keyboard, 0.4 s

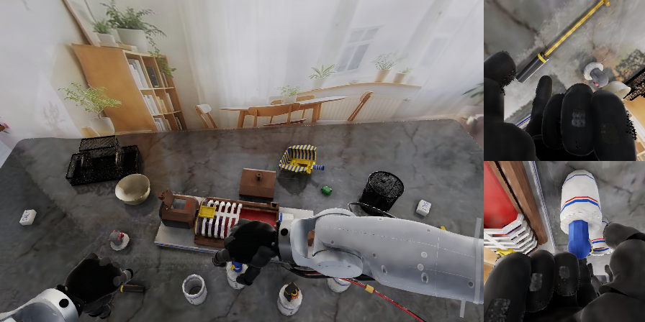R -29 624 235, -35 85 -40, 74 -1 -67, 36, tips -19 -128 217, -5 -166 202, -6 -114 116, 1 -118 100, 4 -112 83. L -290 654 194, 8 99 -11, 9 10 99, 37, tips -20 144 197, -10 184 190, -14 134 98, -5 130 90, 3 129 80. Camera 711, -1 75 66, 100 2 0

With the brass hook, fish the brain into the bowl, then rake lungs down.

R> r33 w1 z3 L> f15 s1 x1
